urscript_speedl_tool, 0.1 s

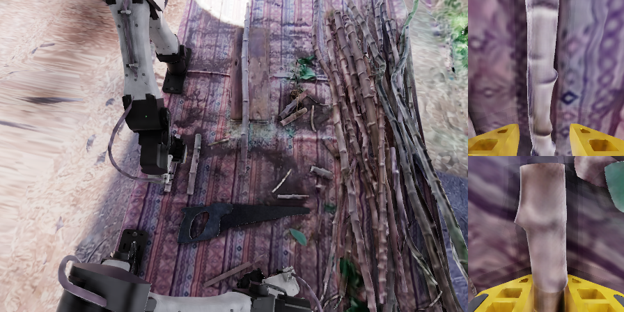R 58 709 -95, 9 99 5, 38 1 -93, 18. L -187 693 258, -2 100 -3, -99 -1 10, 35. Camera 729, 0 93 36, 100 0 0

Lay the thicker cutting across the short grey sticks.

speedl(in_tool([0.000, 0.000, 0.000, 0.02, 0.03, 0.00]), a=5) # right
rq_move(252) # right
speedl(in_tool([-0.014, -0.034, -0.135, 0.08, 0.07, -0.54]), a=5) # left
rq_move(157) # left
